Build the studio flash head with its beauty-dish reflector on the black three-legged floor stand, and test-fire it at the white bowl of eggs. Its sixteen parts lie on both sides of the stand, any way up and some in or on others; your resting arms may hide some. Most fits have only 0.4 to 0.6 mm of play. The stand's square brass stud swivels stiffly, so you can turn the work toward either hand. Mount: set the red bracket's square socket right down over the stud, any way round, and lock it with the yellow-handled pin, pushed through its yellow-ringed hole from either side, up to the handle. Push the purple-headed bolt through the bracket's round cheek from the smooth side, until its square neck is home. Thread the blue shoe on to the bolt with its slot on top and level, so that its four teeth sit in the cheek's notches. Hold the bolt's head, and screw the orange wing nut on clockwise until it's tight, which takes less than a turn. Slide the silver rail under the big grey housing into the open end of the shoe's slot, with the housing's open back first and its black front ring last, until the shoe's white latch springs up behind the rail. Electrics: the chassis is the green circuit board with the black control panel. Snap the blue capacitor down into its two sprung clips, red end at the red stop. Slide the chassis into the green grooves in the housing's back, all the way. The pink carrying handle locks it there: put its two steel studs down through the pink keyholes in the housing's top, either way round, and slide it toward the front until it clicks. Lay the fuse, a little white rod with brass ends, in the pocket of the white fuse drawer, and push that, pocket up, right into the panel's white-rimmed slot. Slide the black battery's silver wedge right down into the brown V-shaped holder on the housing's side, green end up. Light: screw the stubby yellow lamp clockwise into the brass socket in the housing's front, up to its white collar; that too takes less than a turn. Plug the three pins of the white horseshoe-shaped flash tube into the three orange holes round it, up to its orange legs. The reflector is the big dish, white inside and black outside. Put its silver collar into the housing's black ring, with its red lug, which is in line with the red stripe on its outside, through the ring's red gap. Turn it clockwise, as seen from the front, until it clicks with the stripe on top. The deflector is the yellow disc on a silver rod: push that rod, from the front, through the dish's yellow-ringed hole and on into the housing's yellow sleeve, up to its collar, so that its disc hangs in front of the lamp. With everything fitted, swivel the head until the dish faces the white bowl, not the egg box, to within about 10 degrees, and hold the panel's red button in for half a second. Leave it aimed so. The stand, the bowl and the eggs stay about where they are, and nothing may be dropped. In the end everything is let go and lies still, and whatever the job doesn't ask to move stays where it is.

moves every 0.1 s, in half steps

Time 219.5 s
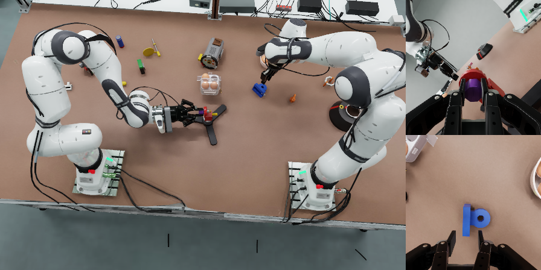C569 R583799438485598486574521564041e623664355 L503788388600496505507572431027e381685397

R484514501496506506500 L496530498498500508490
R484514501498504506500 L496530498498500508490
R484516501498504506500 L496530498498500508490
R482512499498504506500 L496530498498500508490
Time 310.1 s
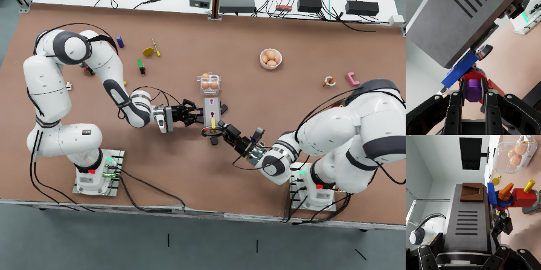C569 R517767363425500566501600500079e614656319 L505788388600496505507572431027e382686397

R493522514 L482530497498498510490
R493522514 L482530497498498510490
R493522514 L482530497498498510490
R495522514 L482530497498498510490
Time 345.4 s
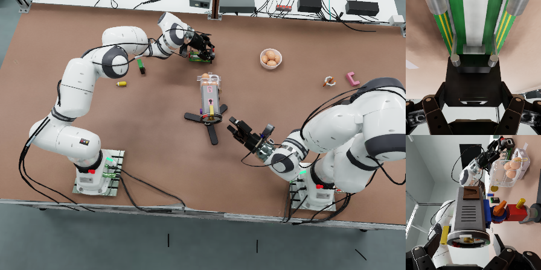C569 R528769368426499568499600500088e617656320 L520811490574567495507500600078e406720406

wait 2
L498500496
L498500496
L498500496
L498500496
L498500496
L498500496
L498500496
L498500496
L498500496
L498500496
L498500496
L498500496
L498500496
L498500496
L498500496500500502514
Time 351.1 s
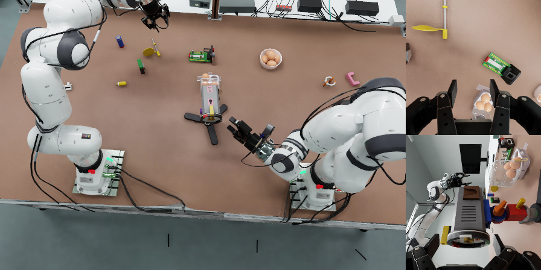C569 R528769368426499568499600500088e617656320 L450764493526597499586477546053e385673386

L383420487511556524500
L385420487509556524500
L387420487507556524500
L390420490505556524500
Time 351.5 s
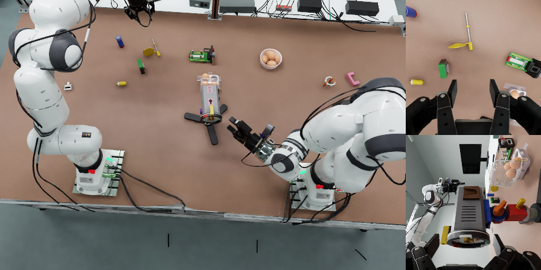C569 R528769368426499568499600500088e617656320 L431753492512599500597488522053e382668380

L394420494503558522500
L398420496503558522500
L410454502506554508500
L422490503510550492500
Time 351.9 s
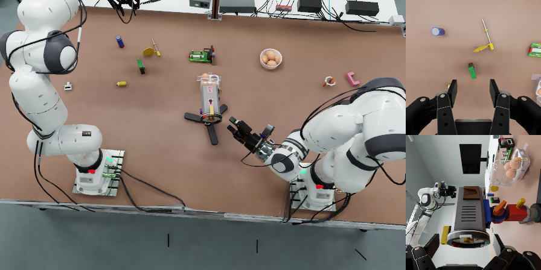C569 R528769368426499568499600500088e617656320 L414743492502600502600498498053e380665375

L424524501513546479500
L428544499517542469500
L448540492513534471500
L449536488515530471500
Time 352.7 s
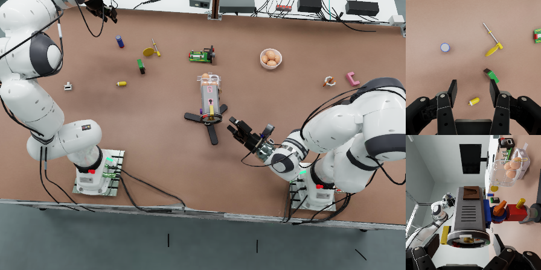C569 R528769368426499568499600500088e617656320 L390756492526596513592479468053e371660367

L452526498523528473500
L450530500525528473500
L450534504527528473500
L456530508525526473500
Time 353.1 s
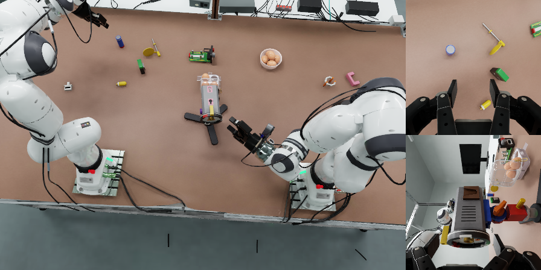C569 R528769368426499568499600500088e617656320 L379762490538590519585473455053e367660366

L459538514529526473500
L459546524531526471500
L467546531529524473500
L469558537531524473500
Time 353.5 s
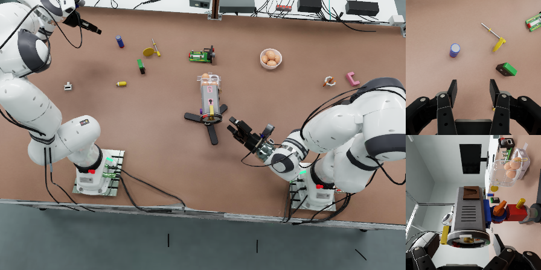C569 R528769368426499568499600500088e617656320 L370769489550584524577470443053e362662368

L472562543535524471500
L480554545533522473500
L482558551535520471500
L484560559539520470500
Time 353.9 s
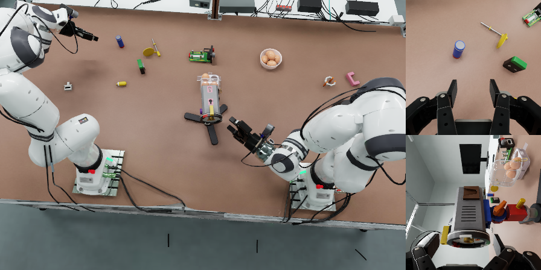C569 R528769368426499568499600500088e617656320 L363780489560575528568471433053e353667373

L494548560537518472500
L499556564539520470500
L503560568543520468500
L509544566539516468500
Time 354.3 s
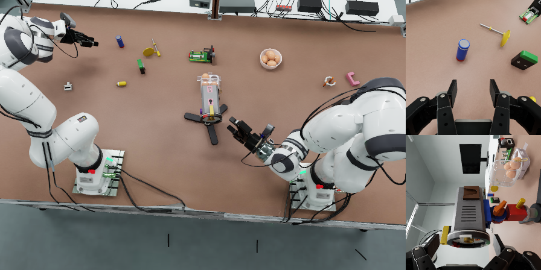C569 R528769368426499568499600500088e617656320 L361791491568566532560475424053e344675379

L513550568543516466500
L517554571549516466500
L519536567543512470500
L527536571545510468500
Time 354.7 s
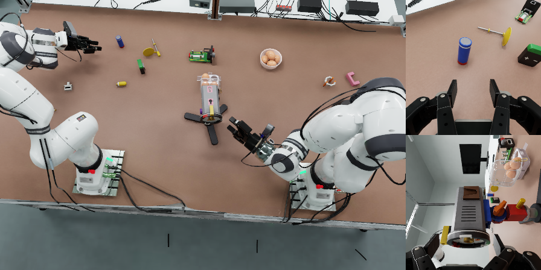C569 R528769368426499568499600500088e617656320 L362802494577554535551481416053e334687384

L531532573545510468500
L529516569541508472500
L529512567541506474500
L529504565539502474500
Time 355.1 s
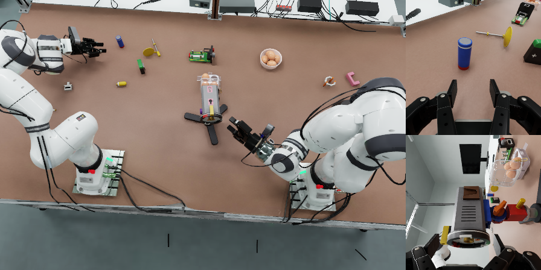C569 R528769368426499568499600500088e617656320 L366809498583543536545489411053e329698388

L525496561535502477500
L524490557531500479500
L522486553529498481500
L520482551527498483500
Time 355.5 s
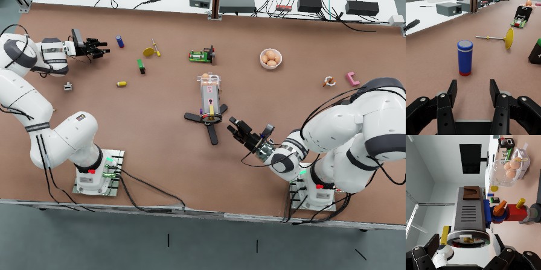C569 R528769368426499568499600500088e617656320 L370812501586536537542494409053e327705390

L516480545523496483500
L514480545519496485500
L516480543517496485500
L518480543517496487500
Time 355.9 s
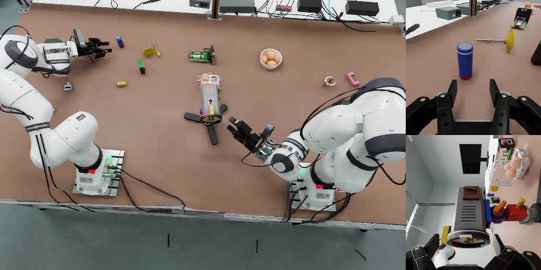C569 R528769368426499568499600500088e617656320 L372812502586533538541496409053e326707391

L518480543515496487500
L512482542515494487500
L508482540514494489500
L506484538514494489500
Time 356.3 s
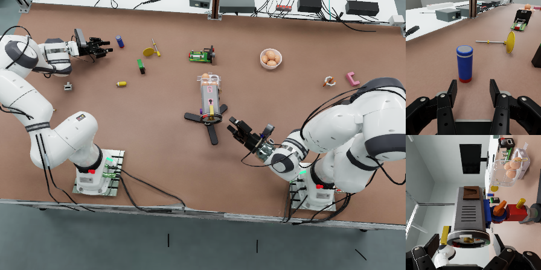C569 R528769368426499568499600500088e617656320 L373812503587532538541496409053e326708392

L506484538514494489500
L506484538514494489500
L505486532512496492500
L503492522510498494500
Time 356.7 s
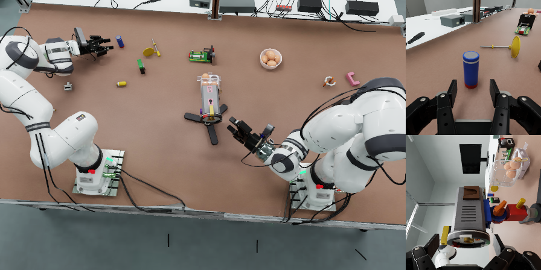C569 R528769368426499568499600500088e617656320 L374811506587528541543499410053e326709392

L500496510506500496500
L498496502
L498496498
L498496496
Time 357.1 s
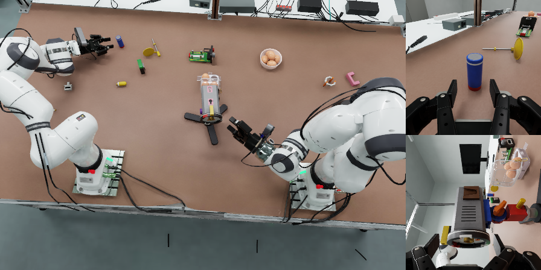C569 R528769368426499568499600500088e617656320 L374810508587525542543500410053e326712393

L500496494
L500498494
L500498494
L500498494
L500498494
L500498494
L500498494
L502498494
L502498494
L502498494
L502498494
L500498496
hold
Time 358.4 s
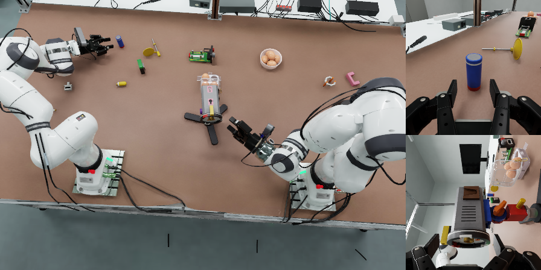C569 R528769368426499568499600500088e617656320 L374810508587525542543500410053e326711392

hold
hold
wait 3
L510506506
L522510511
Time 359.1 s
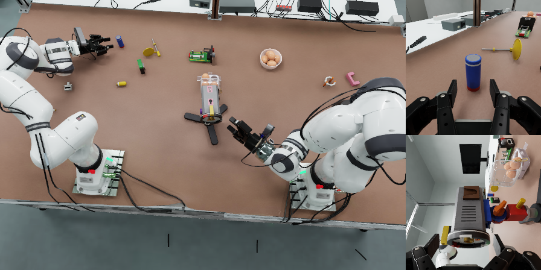C569 R528769368426499568499600500088e617656320 L374810507587526542543500410053e326711392

L533512517
L541516522
L533518523
L531520527
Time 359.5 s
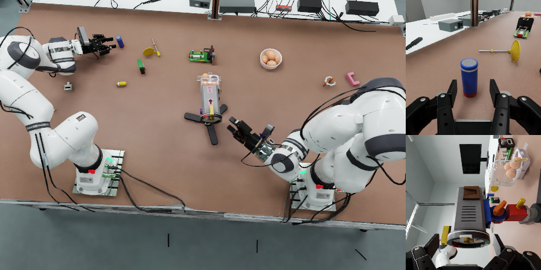C569 R528769368426499568499600500088e617656320 L378810507588526540541500409053e327711393

L527522529
L525522529
L519520529500494498500
L519520529500494498500
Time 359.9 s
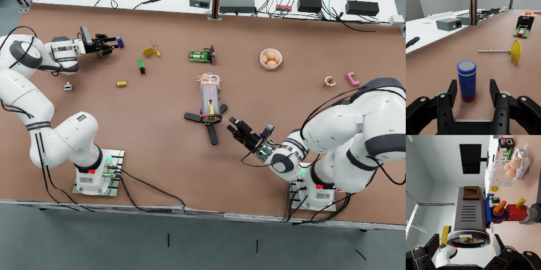C569 R528769368426499568499600500088e617656320 L381810508588527539541500409053e328711394

L519522531500494498500
L519522533500494498500
L521522535500494498500
L519520535500494498500
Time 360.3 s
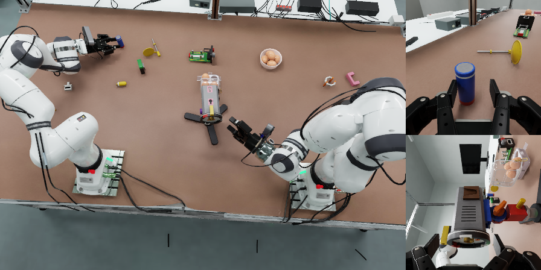C569 R528769368426499568499600500088e617656320 L384811509588527539541500409053e329711395

L513520533500494498500
L507518532500494498500
L503518532500494498500
L503518532500492498500
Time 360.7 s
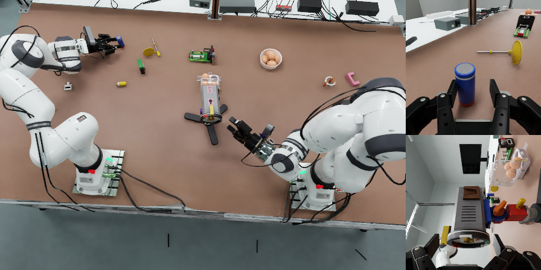C569 R528769368426499568499600500088e617656320 L384811509588527539541500409053e330712396

L503518532500492496500
L503516528502494498500
L503512520
L499506514
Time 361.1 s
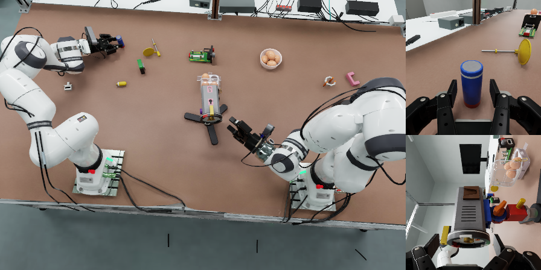C569 R528769368426499568499600500088e617656320 L385814512587526541543499410053e330714397

L498498506
L496494500
L498494496
L500494494
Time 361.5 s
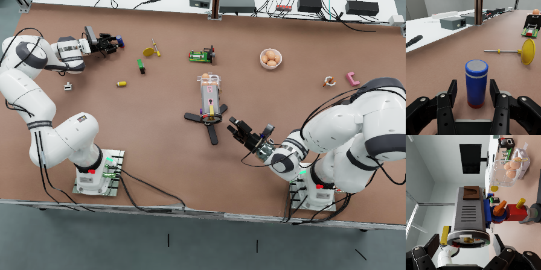C569 R528769368426499568499600500088e617656320 L385814513587526542544500410053e330716397

L500496494
L500496492
L500496492
L500496492
L500496492
L500496492
L500496492
L500496492
L500496494
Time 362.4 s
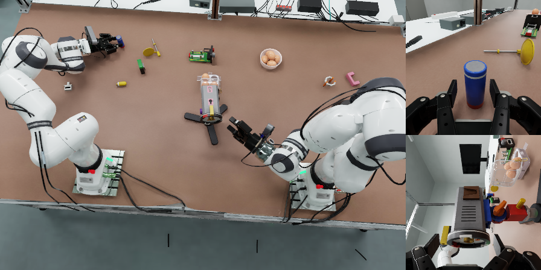C569 R528769368426499568499600500088e617656320 L385814513587526542543500410053e330715397

L498498496
hold
hold
hold
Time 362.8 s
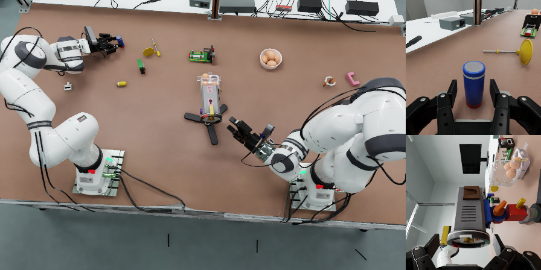C569 R528769368426499568499600500088e617656320 L385813513587526542543500410053e330715397

L500502500500500498460
L500502500500500498460
L500502500500500500460
L500502502500500500463
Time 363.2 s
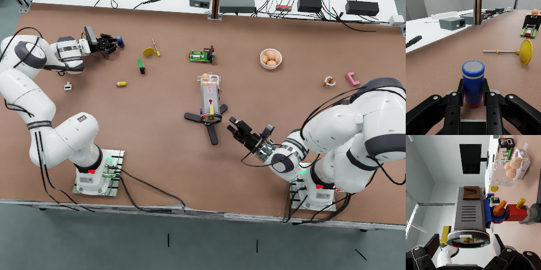C569 R528769368426499568499600500088e617656320 L385813512587526542543500410030e330715397

L500502502500500500471
L500502502500500500471
L500502502500500500471
L500502502
L500502502
L500500502
L500502502
L500502502
L500500502
L500502502
L500500502
R507502516498516502500 L500500502
R513502529494532502500 L500502502
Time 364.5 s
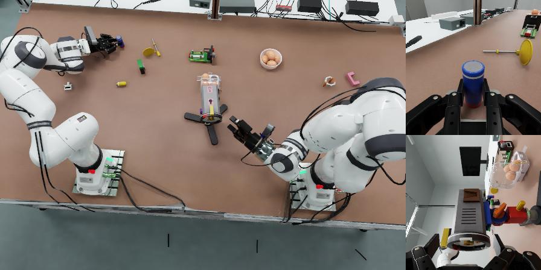C569 R530769371430499571498600499088e617656319 L385813512587526542543500410030e330715397

R519500535490542504500 L500500502
R519502531490544502500 L500500502
R525498531488546502500 L500500502
R533496533488548502500 L500500502
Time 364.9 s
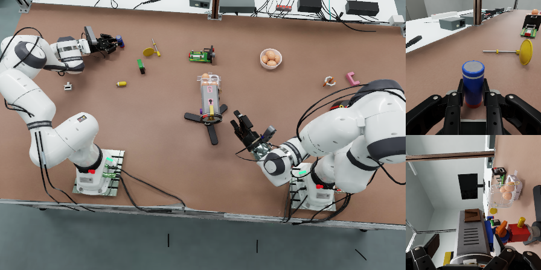C569 R535768377449502586494600494088e617656318 L385813512587526542543500410030e330715397

R539492534486548503500 L500500502
R543486532486548503500 L500500502
R547480532486548505500 L500500502
R551472532486548505500
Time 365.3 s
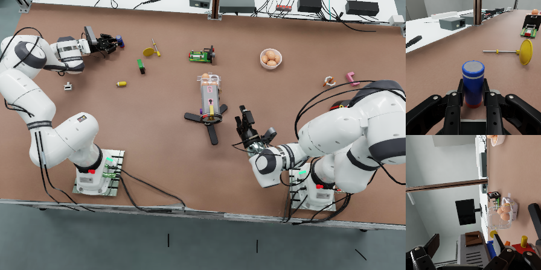C569 R542767382473509596489599488088e618655317 L385813512587526542543500410030e330715397

R553468532486548505500
R557466534484548507500
R560466538484548507500
R564466543482550507500
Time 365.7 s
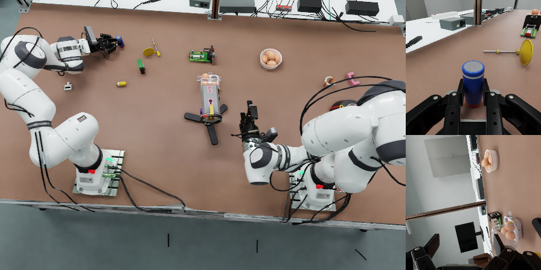C569 R550763386498516599481597484088e622654317 L385813513587526542544500410030e330715397

R566468547482550507500
R566468547480550509500
R564470547480548509500
R562472546480548509500
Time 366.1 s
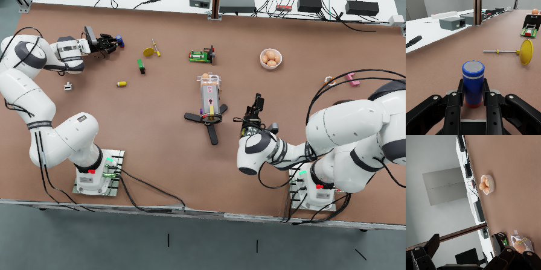C569 R559759392521526594471594481088e626654317 L385813513587526542543500410030e330715397

R562474546480548511500
R560474546478550511500
R558478546478550511500
R556478546478548511500
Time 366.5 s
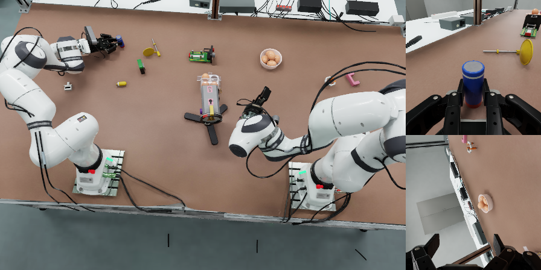C569 R567756397540538583458589479088e629653318 L385813513587526542543500410030e330715397

R554480546481548513500
R552484546481548513500
R548486548481550513500
R546488548479550513500
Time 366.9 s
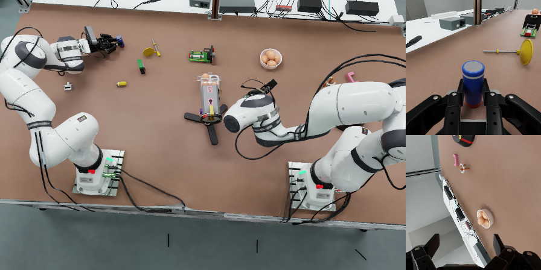C569 R573754403553551567445581482088e630653320 L385813513587526542543500410030e330715397

R540494548479550513500
R536500551478550511500
R528508553480550511500
R522516553478550511500
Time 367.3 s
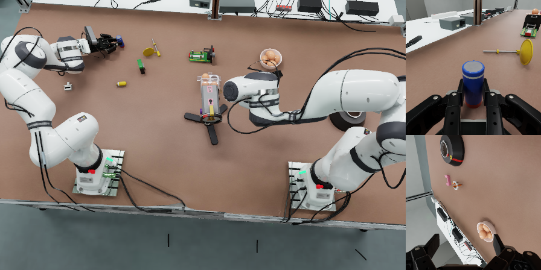C569 R578752409560565548432572488088e629653322 L385813513587526542543500410030e330715397

R516524555478550511500
R512528558478550511500
R506530558478546509500
R504530554480542507500
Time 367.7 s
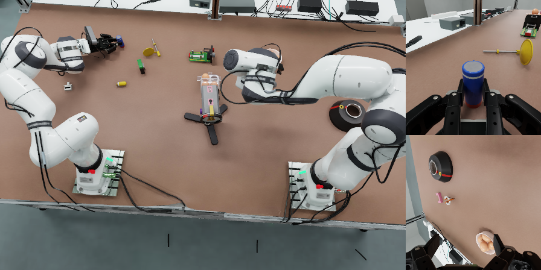C569 R578754416560575528422563498088e624655329 L385813513587526542543500410030e330715397

R502528546482536505500
R501526536484530503500
R503524528486524501500
R505522524488520498500
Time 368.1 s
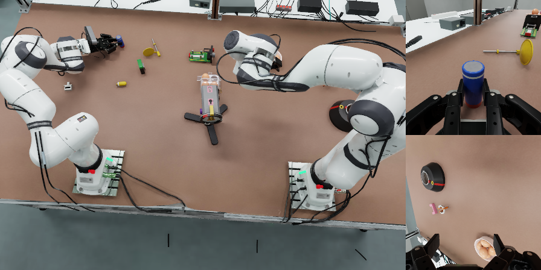C569 R577757422557581516418557505088e619657334 L385813513587526542543500410030e330715397

R507522522488518498500
R507522520488518498500
R507522520488518498500
R509520518490514496500
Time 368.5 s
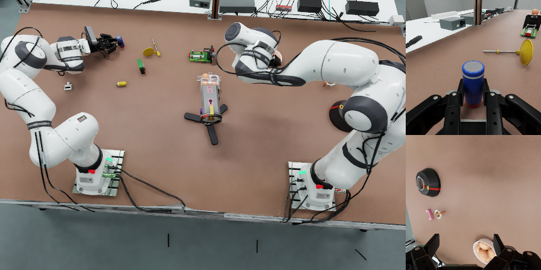C569 R576758424554583510416554510088e618658337 L385813513587526542543500410030e330715397

R511518514490510494500
R512516508492508492500
R514516503492506490500
R514514501492504490500
